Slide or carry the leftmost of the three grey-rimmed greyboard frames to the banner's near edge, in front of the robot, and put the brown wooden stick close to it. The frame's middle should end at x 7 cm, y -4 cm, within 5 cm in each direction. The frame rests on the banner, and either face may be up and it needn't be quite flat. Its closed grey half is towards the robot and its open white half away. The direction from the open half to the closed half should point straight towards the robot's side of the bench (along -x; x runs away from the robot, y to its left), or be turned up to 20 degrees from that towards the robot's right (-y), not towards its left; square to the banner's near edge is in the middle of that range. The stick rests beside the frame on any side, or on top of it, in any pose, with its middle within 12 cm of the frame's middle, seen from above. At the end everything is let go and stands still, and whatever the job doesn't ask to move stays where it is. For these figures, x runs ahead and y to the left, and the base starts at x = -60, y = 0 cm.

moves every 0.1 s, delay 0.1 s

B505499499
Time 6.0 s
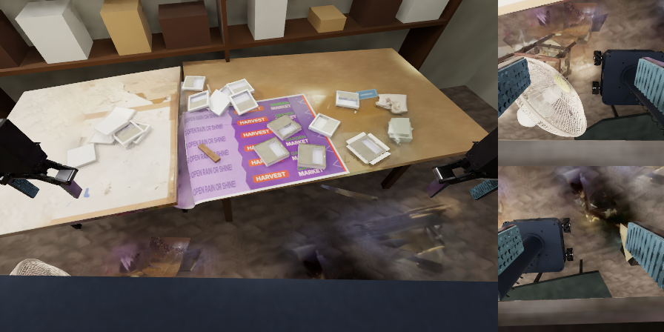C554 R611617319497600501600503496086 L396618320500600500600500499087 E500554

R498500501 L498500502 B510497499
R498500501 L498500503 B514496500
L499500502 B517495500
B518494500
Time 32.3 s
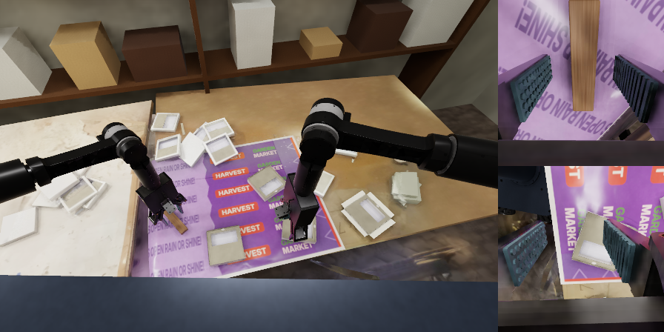C553 R528664317501600500478500598053 L432696338500600499431500428056 E500554

L499505500
L499504500
L499504500
L499504500
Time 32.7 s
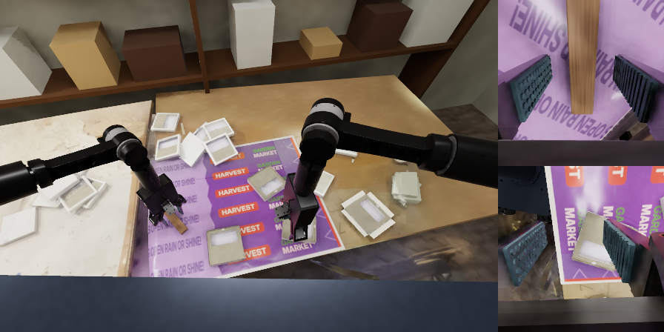C553 R528664317501600500478500598053 L432698338500600499431500428056 E500554

L500503500
L500503500
L499503500
L499502501
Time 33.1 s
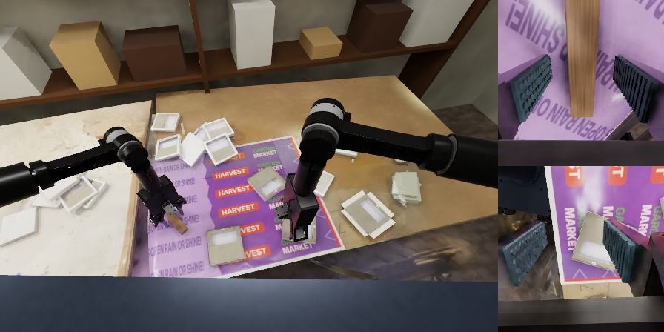C553 R528664317501600500478500598053 L431699338500600499431500428056 E500554

L500502501
L500503500
L500503500
L499502500
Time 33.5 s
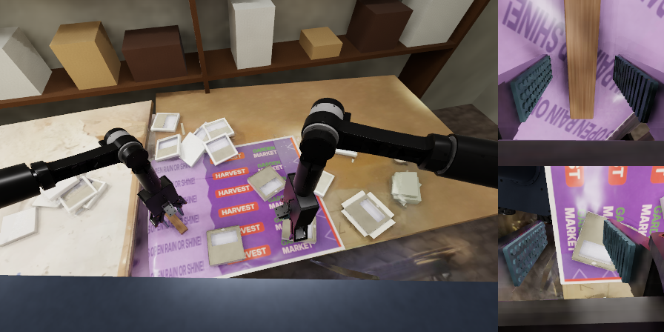C553 R528664317501600500478500598053 L431700338500600499431500428056 E500554

L499502500
L499502500
L499502500
L500502500
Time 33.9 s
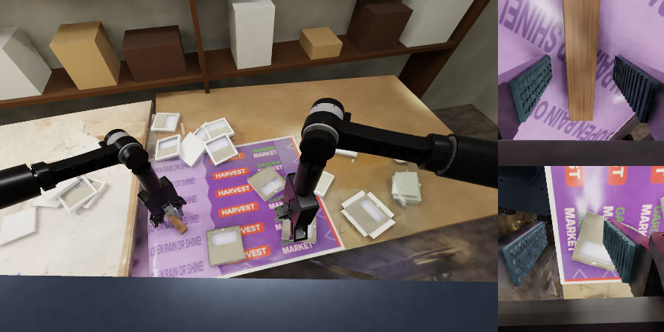C553 R528664317501600500478500598053 L431701338500600499431500428056 E500554

L500502500
hold
hold
hold
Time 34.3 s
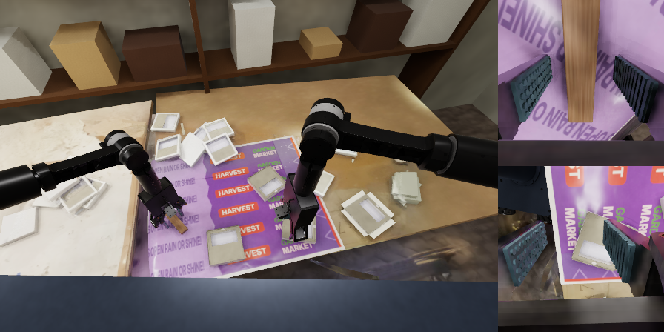C553 R528664317501600500478500598053 L431702338500600499431500428056 E500554

hold
L500500500500500499495
L500500500500500499495
L499500500500500500493
L500500500500500500493
L500500500500500500495
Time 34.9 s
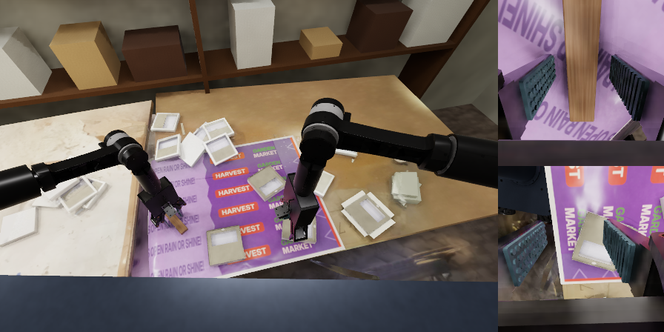C553 R528664317501600500478500598053 L431702338501600500430500428049 E500554

L500500500500500500493
L500500500500500500493
L500500500500500500495
L500500500500500500493
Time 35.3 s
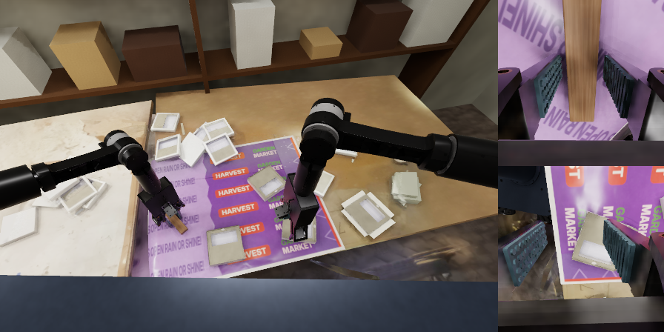C553 R528664317501600500478500598053 L431702338501600500430500428037 E500554

L500500500500500500493
L500500500500500500495
L500500500500500500493
L500500500500500500493
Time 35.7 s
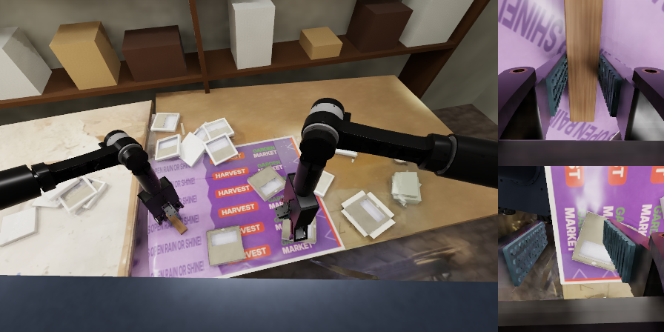C553 R528664317501600500478500598053 L431702338501600500430500428028 E500554

L500500500500500500495
L500500500500500500495
L500485500500500500507
L500470500
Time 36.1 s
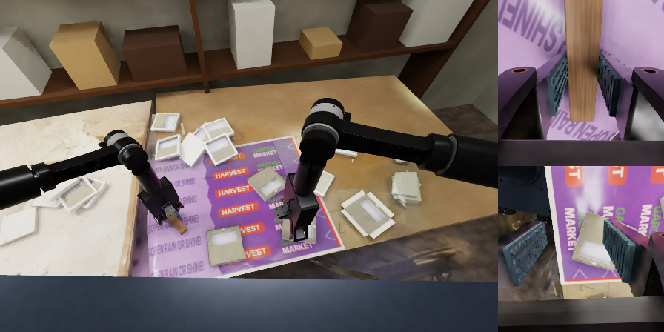C553 R528664317501600500478500598053 L431701338501600500430500428028 E500554

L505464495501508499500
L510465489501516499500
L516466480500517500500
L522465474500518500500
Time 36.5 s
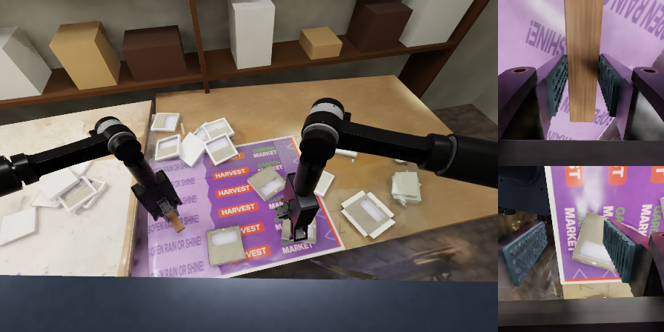C553 R528664317501600500478500598053 L434687334501600500420501440027 E500554

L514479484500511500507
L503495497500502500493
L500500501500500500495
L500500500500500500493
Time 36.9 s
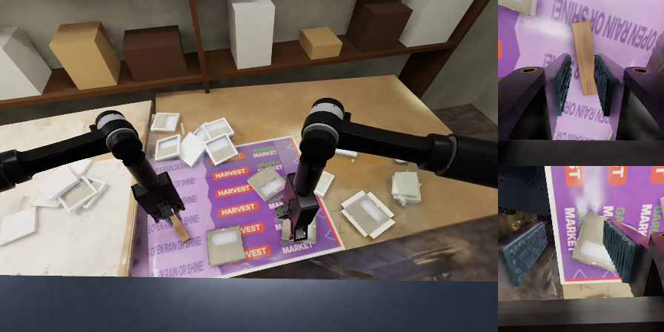C553 R528664317501600500478500598053 L439680329502600500413502450019 E500554

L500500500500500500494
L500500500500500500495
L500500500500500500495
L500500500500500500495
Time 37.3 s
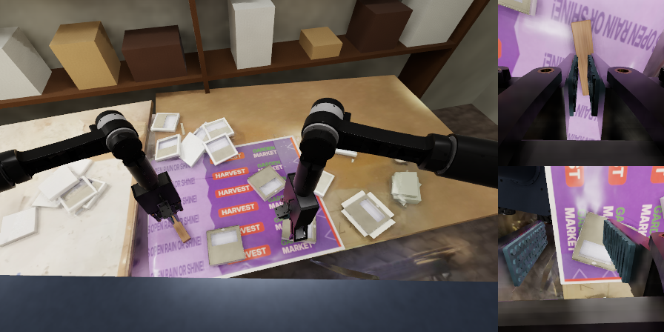C553 R528664317501600500478500598053 L439680329502600500413502450009 E500554

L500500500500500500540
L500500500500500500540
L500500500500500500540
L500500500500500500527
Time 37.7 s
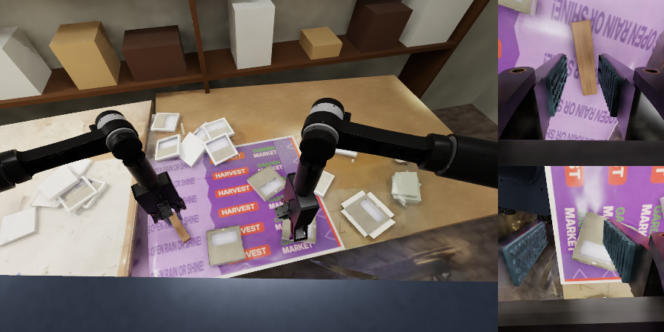C553 R528664317501600500478500598053 L439680329502600500413502450036 E500554

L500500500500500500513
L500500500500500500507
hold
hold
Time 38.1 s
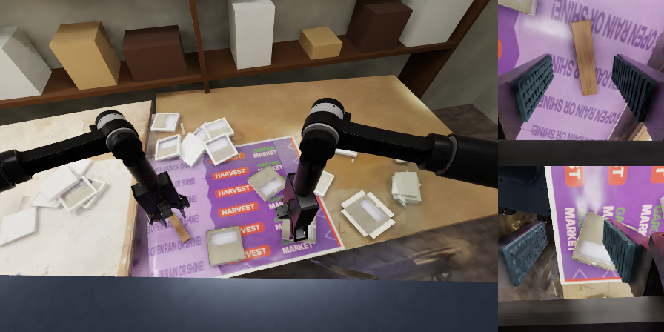C553 R528664317501600500478500598053 L439680329502600500413502450054 E500554

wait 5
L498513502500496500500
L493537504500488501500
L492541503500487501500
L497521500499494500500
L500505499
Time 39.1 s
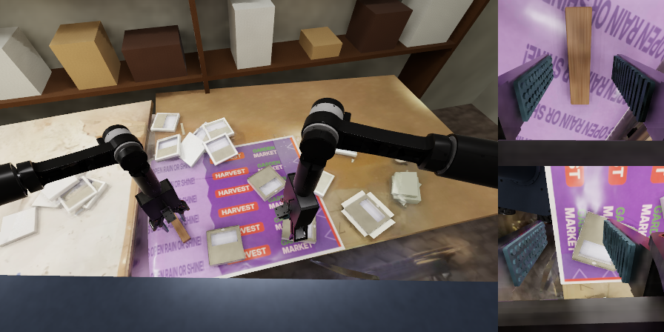C553 R528664317501600500478500598053 L436692330501600499421500439054 E500554

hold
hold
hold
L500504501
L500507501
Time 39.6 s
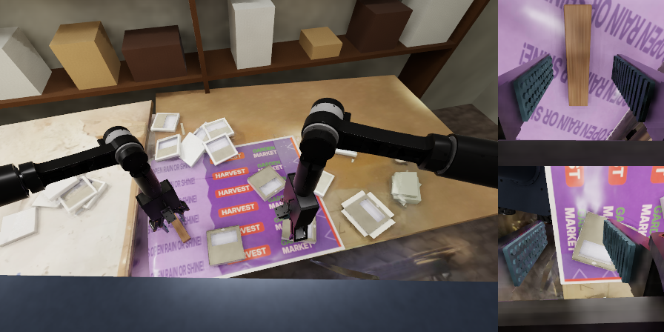C553 R528664317501600500478500598053 L436693330501600499421500438054 E500554

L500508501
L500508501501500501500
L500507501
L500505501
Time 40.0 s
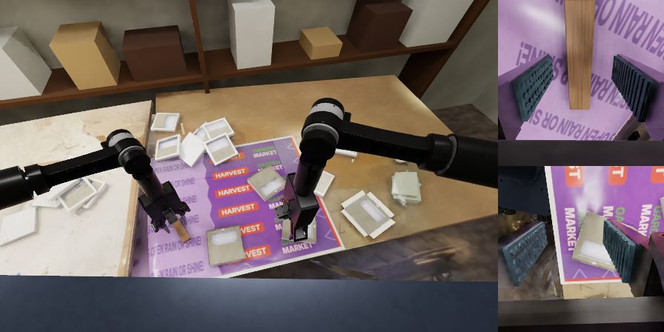C553 R528664317501600500478500598053 L436696331500600500421500438054 E500554

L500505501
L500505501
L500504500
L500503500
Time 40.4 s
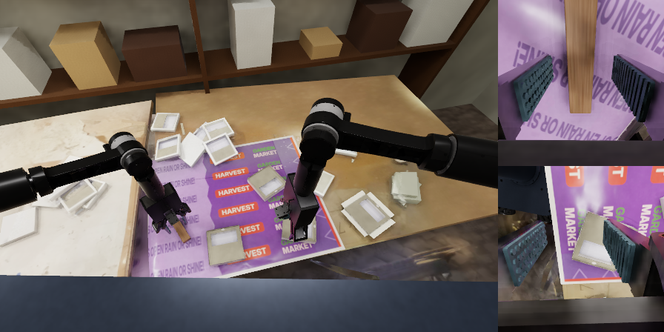C553 R528664317501600500478500598053 L436698331500600500422500438054 E500554

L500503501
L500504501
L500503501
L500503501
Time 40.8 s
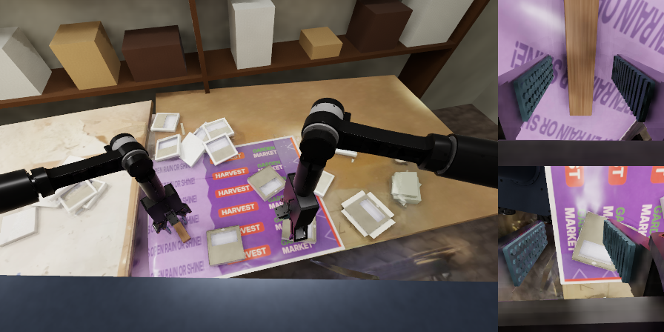C553 R528664317501600500478500598053 L436699331500600500422500438054 E500554

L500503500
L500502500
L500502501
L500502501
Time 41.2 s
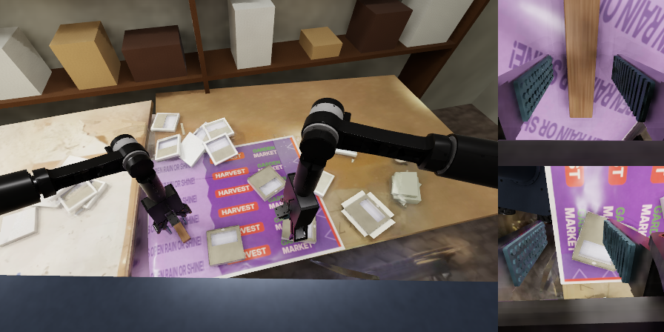C553 R528664317501600500478500598053 L436700331500600500422500438054 E500554

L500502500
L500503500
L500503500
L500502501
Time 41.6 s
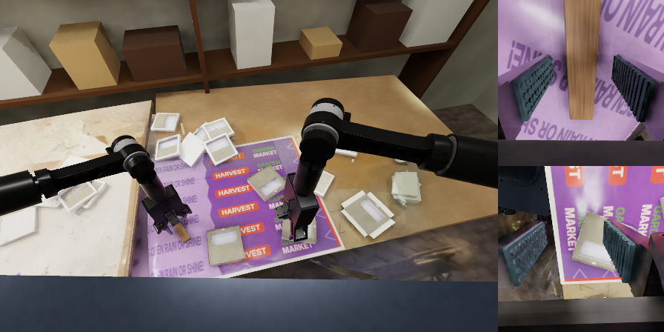C553 R528664317501600500478500598053 L436701331500600500422500438054 E500554

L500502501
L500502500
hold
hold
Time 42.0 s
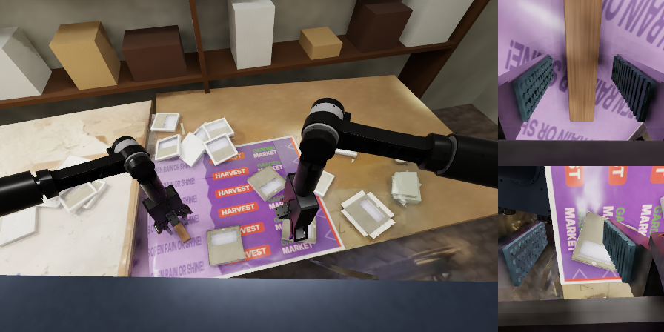C553 R528664317501600500478500598053 L436702332500600500422500438054 E500554

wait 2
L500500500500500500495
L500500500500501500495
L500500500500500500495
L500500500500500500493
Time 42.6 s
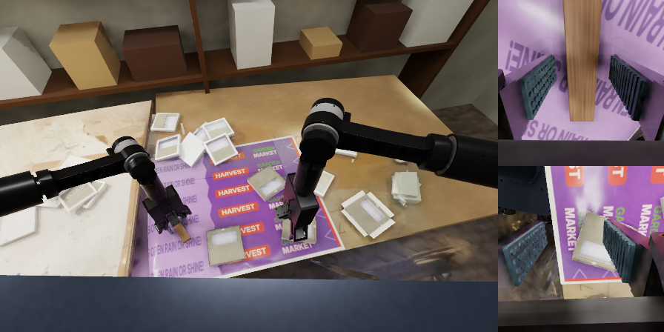C553 R528664317501600500478500598053 L436702332500600500421500438049 E500554

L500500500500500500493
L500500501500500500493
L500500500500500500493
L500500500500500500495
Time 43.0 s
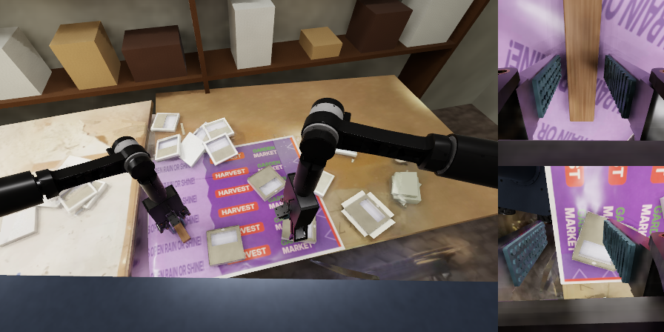C553 R528664317501600500478500598053 L436702332500600500421500438039 E500554

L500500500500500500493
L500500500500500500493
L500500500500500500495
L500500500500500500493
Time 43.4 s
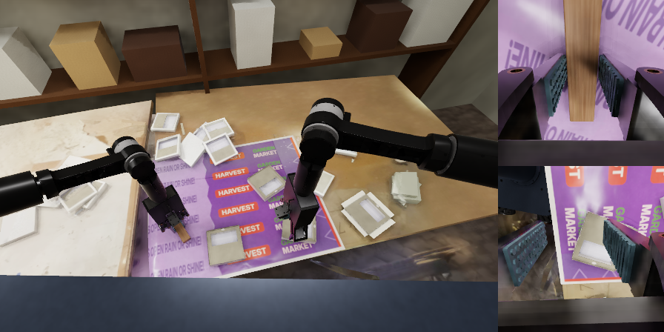C553 R528664317501600500478500598053 L436702332500600500421500438029 E500554

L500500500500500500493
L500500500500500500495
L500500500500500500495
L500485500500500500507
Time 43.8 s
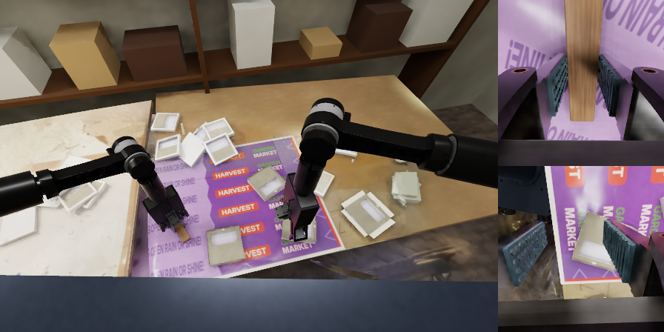C553 R528664317501600500478500598053 L436702332500600500421500438028 E500554

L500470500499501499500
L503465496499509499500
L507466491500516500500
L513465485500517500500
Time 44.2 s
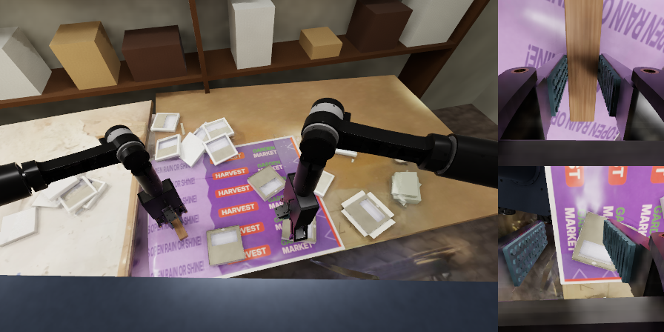C553 R528664317501600500478500598053 L437691331501600499416500446028 E500554

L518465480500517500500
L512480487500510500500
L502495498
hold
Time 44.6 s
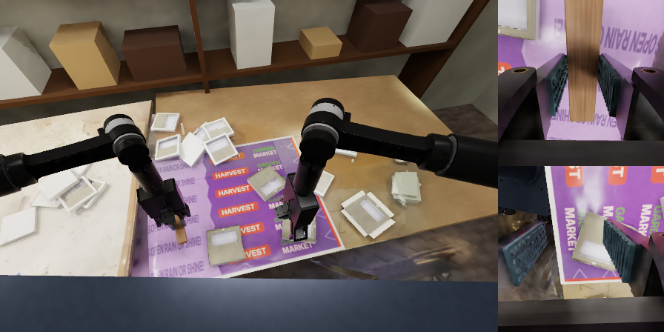C553 R528664317501600500478500598053 L443679325501600499407501463028 E500554

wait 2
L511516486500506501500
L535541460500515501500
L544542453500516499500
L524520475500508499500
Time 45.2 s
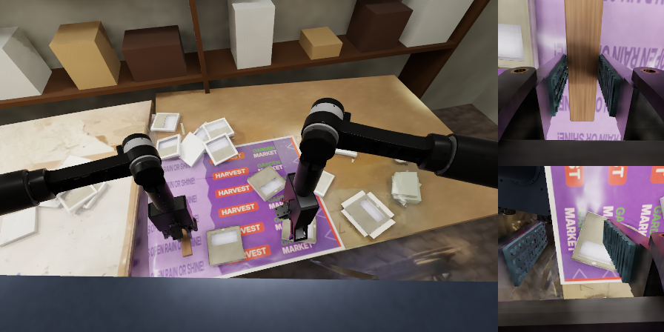C553 R528664317501600500478500598053 L451690315500600499403499475028 E500554

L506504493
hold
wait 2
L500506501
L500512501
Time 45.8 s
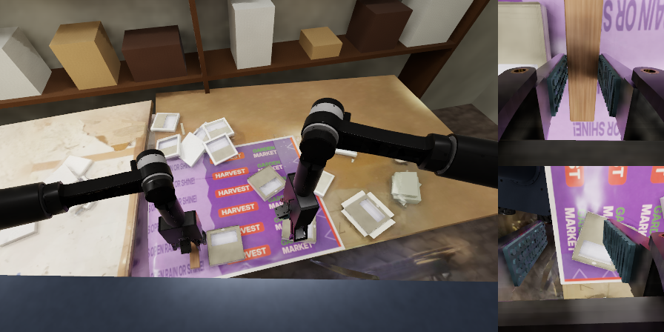C553 R528664317501600500478500598053 L455693311500600499402500479028 E500554

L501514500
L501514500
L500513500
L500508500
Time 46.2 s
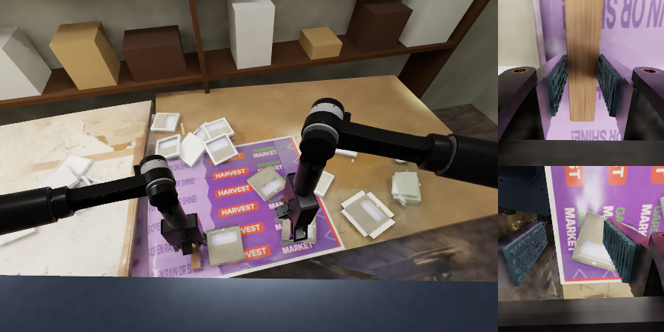C553 R528664317501600500478500598053 L455699311500600499402500479028 E500554

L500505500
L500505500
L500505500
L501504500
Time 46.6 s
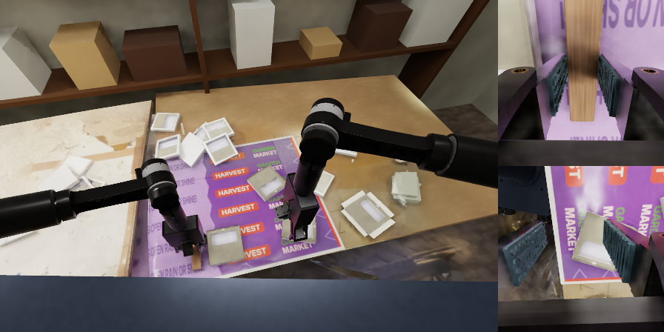C553 R528664317501600500478500598053 L454701311500600499402500479028 E500554

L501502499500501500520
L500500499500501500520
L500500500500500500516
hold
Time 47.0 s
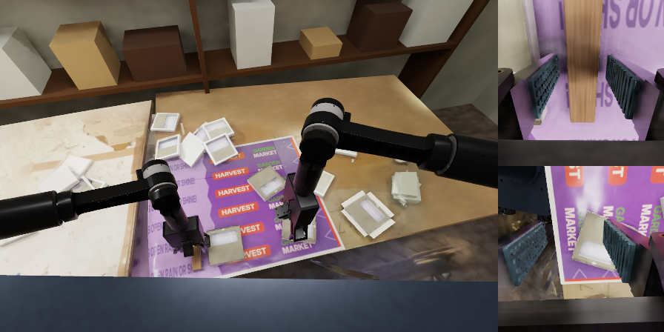C553 R528664317501600500478500598053 L455702311500600499402500480045 E500554

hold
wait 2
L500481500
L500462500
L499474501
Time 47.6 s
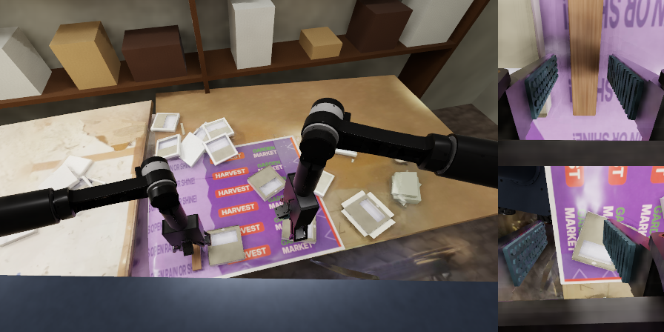C553 R528664317501600500478500598053 L455697311500600499402500480046 E500554

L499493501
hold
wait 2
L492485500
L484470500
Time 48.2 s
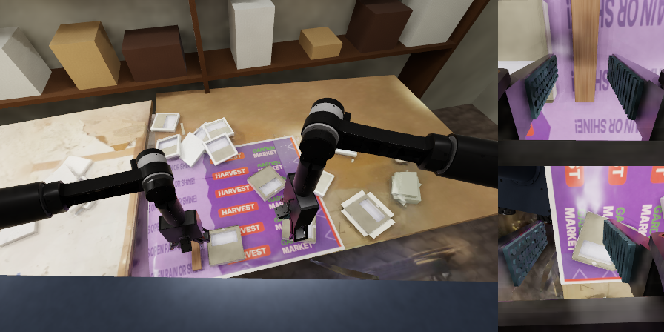C553 R528664317501600500478500598053 L454692311501600500402500480046 E500554

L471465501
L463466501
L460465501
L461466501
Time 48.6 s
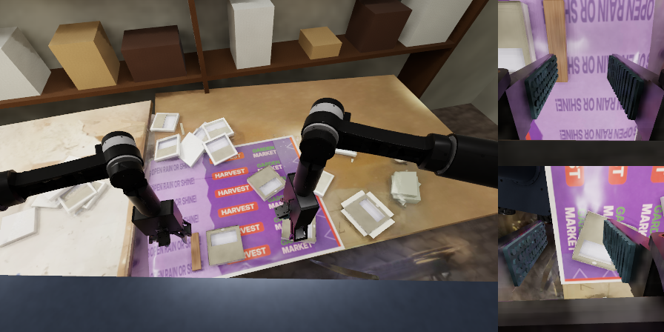C553 R528664317501600500478500598053 L442678311500600499402500480046 E500554

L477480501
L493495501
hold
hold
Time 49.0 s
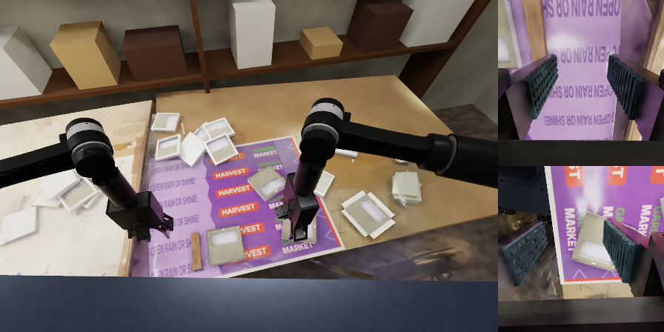C553 R528664317501600500478500598053 L433671312500600500402500479046 E500554

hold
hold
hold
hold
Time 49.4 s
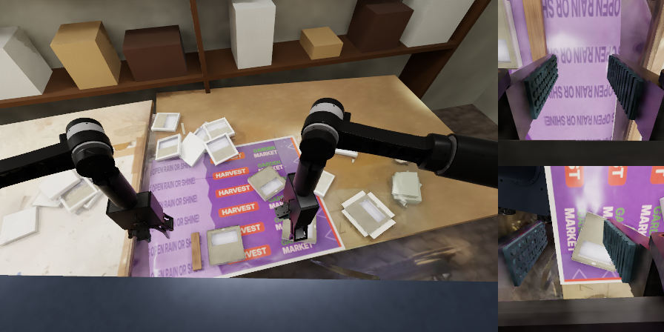C553 R528664317501600500478500598053 L433671312500600500402500480046 E500554

hold
hold
hold
hold
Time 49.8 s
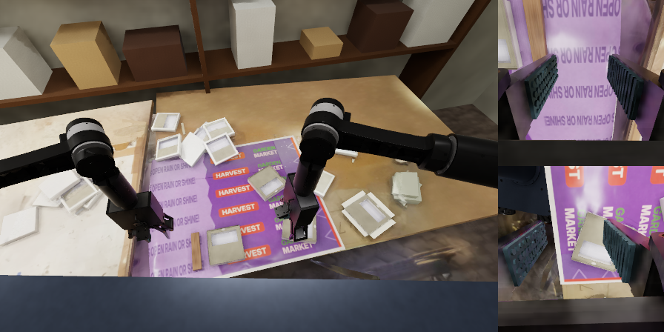C553 R528664317501600500478500598053 L433671312500600500402500480046 E500554

hold
hold
hold
hold
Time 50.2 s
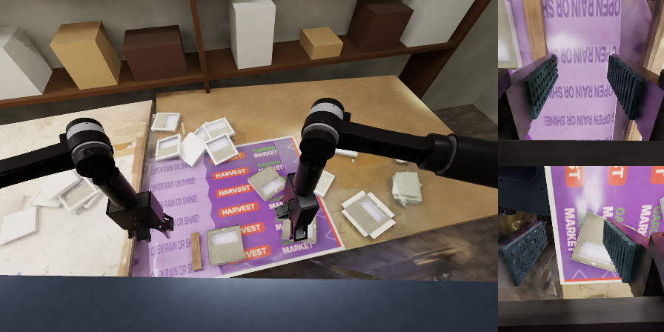C553 R528664317501600500478500598053 L433671312500600500402500480046 E500554

done
